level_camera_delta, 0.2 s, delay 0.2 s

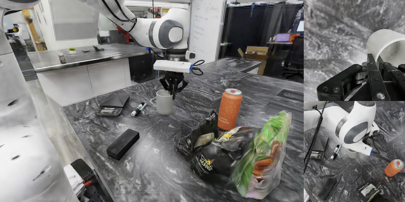R 86 301 630, -4 100 -1, -92 -3 38, 7. Camera 385, -2 45 89, 100 4 0

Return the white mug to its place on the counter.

R512504503501497496493
